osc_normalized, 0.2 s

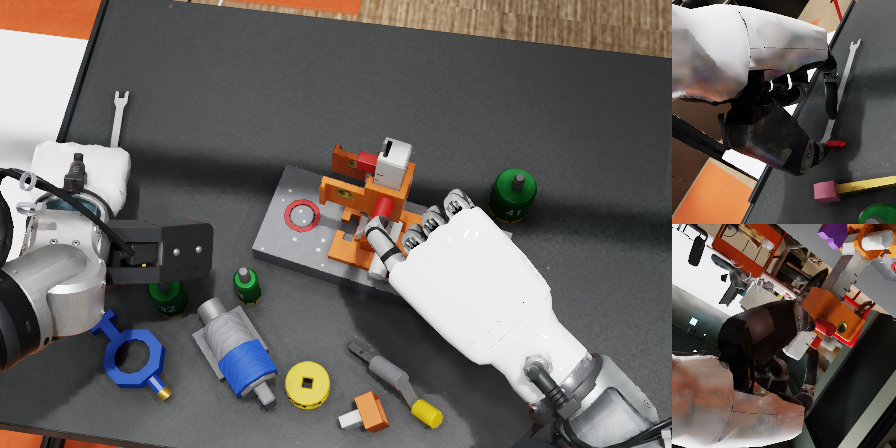R 354 -42 170, 69 45 -56, 11 71 70, 25, tips 10 85 182, 0 124 182, -11 82 116, -28 85 117, -46 87 119. L 386 227 32, -2 11 -99, -98 -18 -1, 27, tips 6 -79 184, -4 -125 180, -16 -84 118, -33 -83 117, -51 -87 118. Camera 93 -33 765, 40 6 -91, 14 -99 0

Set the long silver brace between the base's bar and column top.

[0.000, 0.000, 0.000, 0.000, 0.000, 0.000, 0.32, 0.000, 0.000, 0.000, 0.000, 0.000, 0.000, 0.000, 0.000, 0.000, 0.000, 0.000, 0.000, 0.000, 0.000, 0.000, 0.000, 0.000, 0.000, 0.000, 0.000, 0.000, 0.48, 0.000, 0.000, 0.000, 0.000, 0.000, 0.000, 0.000, 0.000, 0.000, 0.000, 0.000, 0.000, 0.000, 0.000, 0.000]
